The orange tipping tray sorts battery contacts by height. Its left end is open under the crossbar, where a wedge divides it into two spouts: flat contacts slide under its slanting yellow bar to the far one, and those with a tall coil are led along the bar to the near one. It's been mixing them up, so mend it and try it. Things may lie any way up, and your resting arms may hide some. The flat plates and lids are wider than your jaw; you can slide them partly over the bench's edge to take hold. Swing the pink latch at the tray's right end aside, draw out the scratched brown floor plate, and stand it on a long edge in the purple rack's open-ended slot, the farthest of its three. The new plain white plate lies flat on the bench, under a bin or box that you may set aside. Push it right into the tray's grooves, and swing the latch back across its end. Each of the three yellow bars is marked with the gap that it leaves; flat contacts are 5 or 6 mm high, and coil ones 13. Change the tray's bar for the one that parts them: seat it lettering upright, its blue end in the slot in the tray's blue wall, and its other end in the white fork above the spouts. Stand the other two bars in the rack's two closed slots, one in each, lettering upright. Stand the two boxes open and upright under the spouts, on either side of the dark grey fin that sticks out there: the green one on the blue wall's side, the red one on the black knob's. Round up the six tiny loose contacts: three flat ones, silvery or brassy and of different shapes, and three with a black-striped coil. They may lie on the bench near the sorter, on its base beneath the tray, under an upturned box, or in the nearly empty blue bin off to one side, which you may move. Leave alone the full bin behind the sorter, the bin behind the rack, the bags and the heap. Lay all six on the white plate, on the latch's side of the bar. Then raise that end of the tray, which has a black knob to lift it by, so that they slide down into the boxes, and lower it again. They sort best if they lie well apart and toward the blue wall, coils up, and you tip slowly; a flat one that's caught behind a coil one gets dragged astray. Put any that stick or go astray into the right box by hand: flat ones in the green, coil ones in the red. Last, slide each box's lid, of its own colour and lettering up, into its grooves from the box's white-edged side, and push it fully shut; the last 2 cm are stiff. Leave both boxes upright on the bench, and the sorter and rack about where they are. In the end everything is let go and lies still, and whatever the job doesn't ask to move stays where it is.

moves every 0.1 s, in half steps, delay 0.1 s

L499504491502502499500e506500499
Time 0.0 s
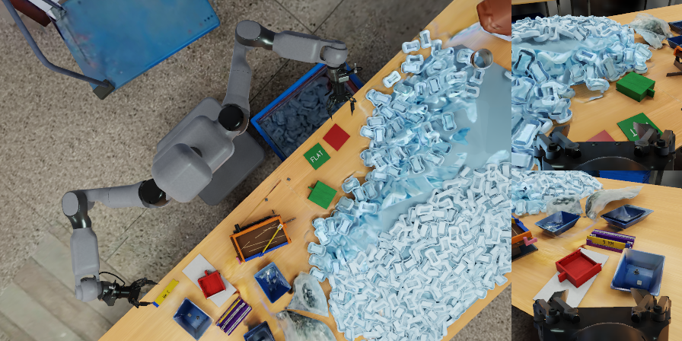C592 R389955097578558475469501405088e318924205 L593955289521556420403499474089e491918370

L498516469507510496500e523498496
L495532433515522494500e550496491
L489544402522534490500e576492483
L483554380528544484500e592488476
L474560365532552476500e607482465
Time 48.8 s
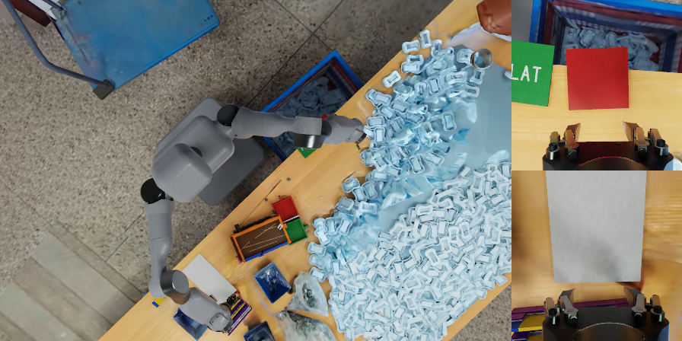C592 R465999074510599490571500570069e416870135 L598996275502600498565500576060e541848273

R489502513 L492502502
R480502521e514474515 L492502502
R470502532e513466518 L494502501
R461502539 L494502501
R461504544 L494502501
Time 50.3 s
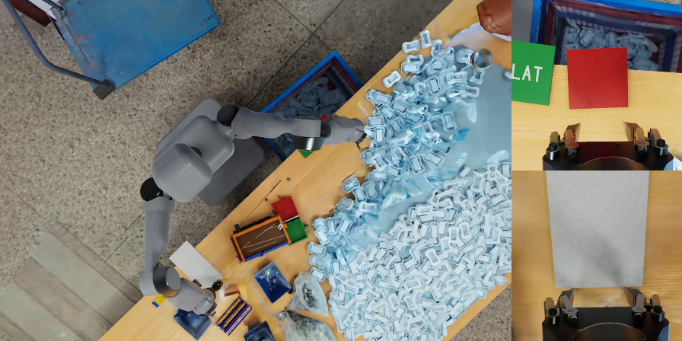C592 R449999091510599490571500570069e411857142 L598996275502600498565500576060e540847271

L496502500
L496502500
L496502500
L496502500
L496502500
L496502500
L496502500
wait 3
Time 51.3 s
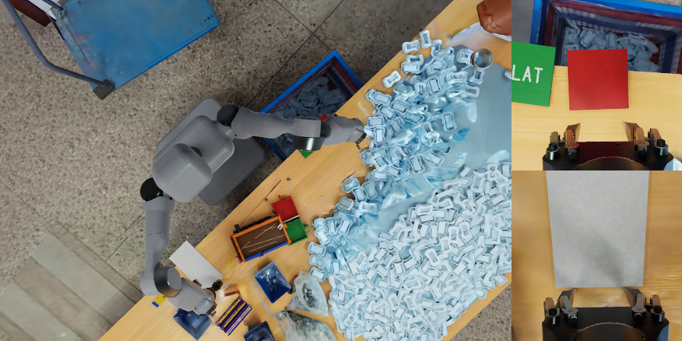C592 R449999091510599490571500570069e411855143 L597996275501600498564500576060e540847271

hold
R501484497
R503468494
R520436518501500497500
R535414544501500495500
R552418581503500494500e507426563
R560432602503500494500e518430570
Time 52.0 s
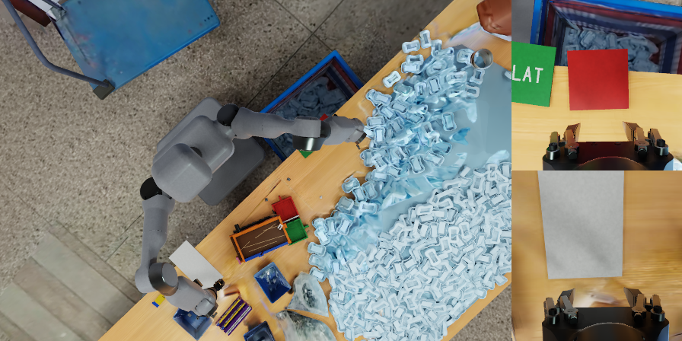C592 R453991097512599491572497569069e410848149 L597996275501600498564501576060e540847271

R563442614499498494460
R566444616495496491460
R564454616487496489461
R557460608478496487480
R534478585481498491491e479472540
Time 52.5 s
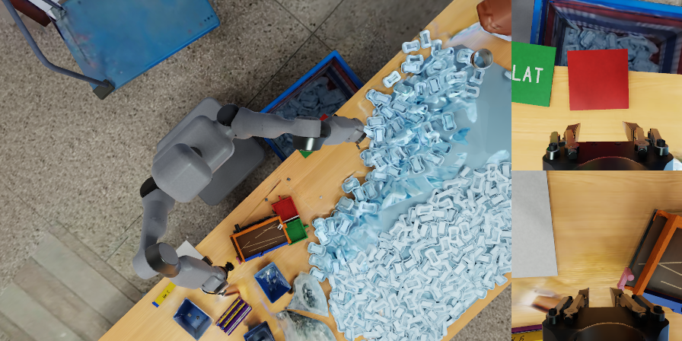C592 R470978123521597484572496569025e413833166 L597996275501600498564501576060e540847271

R515492556484498493500e474490511
R508498530492500495500
R504498514
R503496501
R503496501
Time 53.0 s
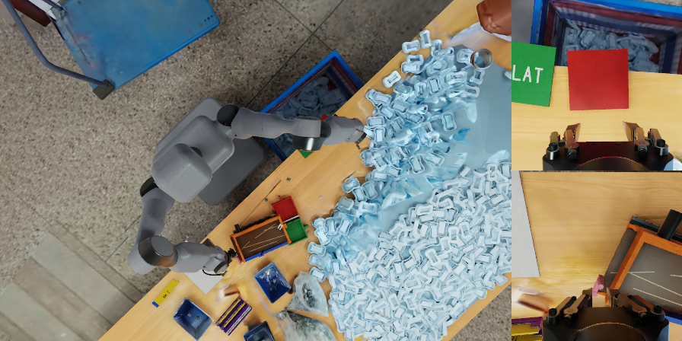C592 R473976133524594476572499570020e411830170 L597996275501600498564501576060e540847271

R503496501
R503496498
R503496498
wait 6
R505514497
R512528493500502500500
R514542492
R514548489e515540447
R508540490501502502493e501536451
R507526496503502501493
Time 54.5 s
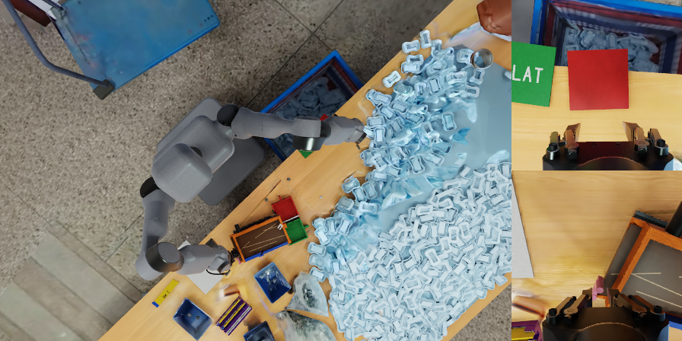C592 R476984130524594475572500569019e415834164 L597996275501600498564501576060e540847271

R502510496500492500495
R494504494500482500500
R487502494500476500500e472506488
R485502490500474500500e470506488
R487502489502474499500
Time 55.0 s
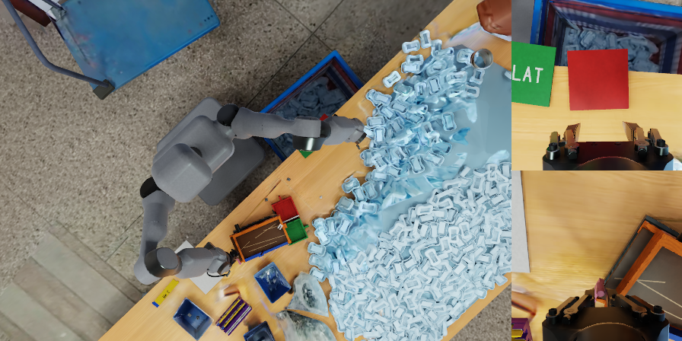C592 R476986129528594479559500581014e412837160 L597996275501600498564501576060e540847271

R486502488501472502500
R486500485501472502500
R488500484500472500500
R489500481500474500500
R492500482500474500500
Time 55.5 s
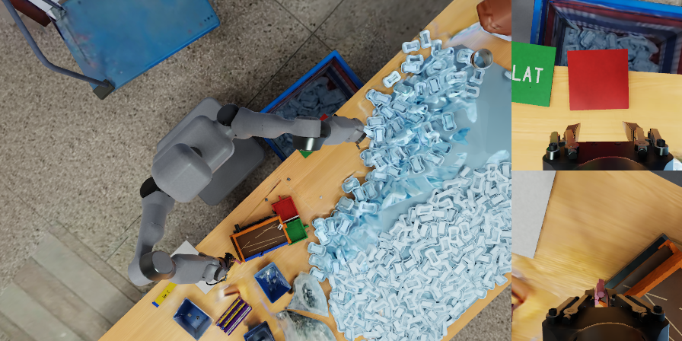C592 R473986127532594488537500593014e408838158 L597996275501600498564501576060e540847271

R492500479500472500500
R495502480500472500500
R497502479500474500500
R498502480500472500500
R499500479500472500500
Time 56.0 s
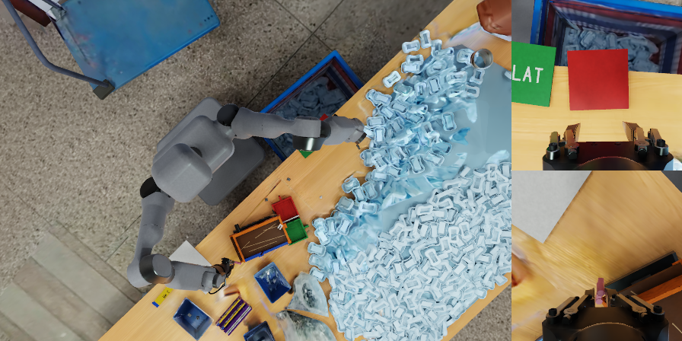C592 R473986124534594497510499600014e407840156 L597996275501600498564501576060e540847271

R499500479500472500500
R501502478498472501500
R502502480498474501500
R503502482500472500500e503516485
R506500483500472500500e502518483
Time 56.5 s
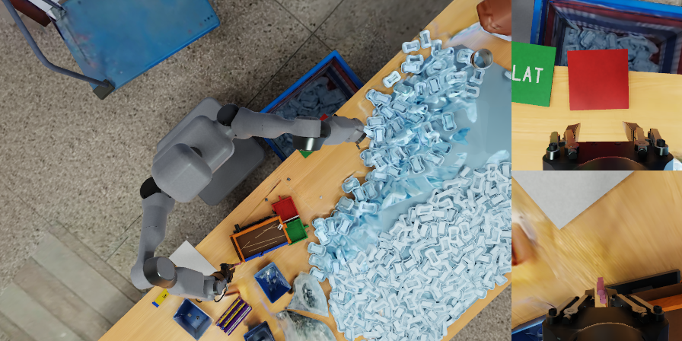C592 R473986120533594506482500598014e409843153 L597996275501600498564501576060e540847271

R505500485500486500500
R507500489500486500500
R507500491500478500500
R507500491500482500500
R507500491500484500500
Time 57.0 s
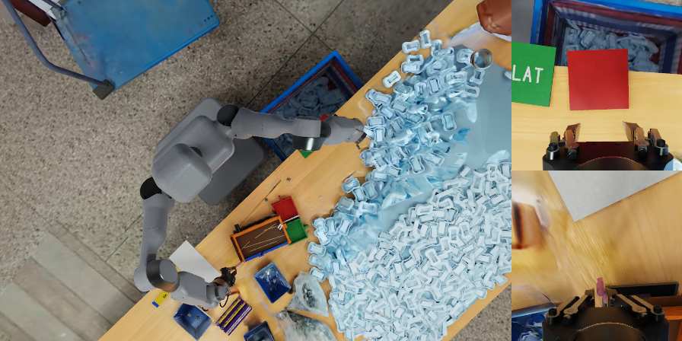C592 R475986118531594513464499593014e410846150 L597996275501600498564501576060e540847271

R507502491500480500500
R505502492499488498500
R501500495
hold
hold
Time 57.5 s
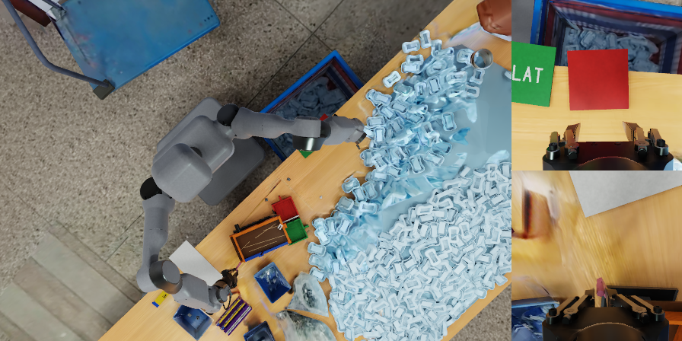C592 R476986116531594516455500589014e410847150 L597996275501600498564501576060e540847271

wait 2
R494488497501500502506
R490472494501500502506
R485450495501512495505
R481436500504524491500
R482448517511540484500
R489462529516552476500
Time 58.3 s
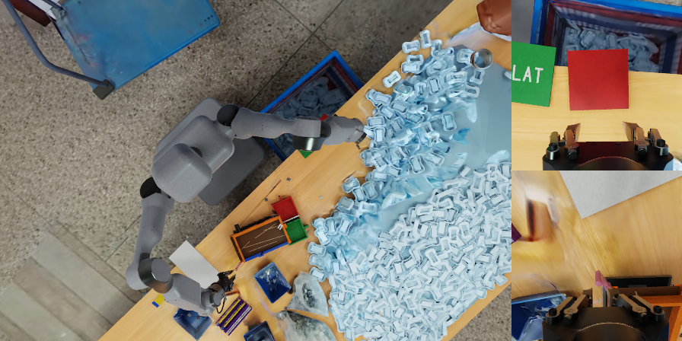C592 R474974116540591513471500596019e399843153 L597996275501600498564501576060e540847271

R487480540521558473500e383506513
R490484543525556471500e382518512
R491490545528552469500
R492496542530552468500
R490502543535548468500
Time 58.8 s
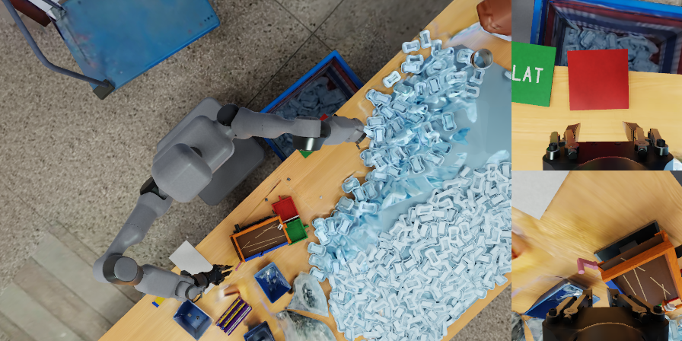C592 R472970124567574503519479596019e372848156 L597996275501600498564501576060e540847271

R491504545538546466500
R493510539540544465500
R491514540540542465500
R492520537543538463500
R492522542545534462500
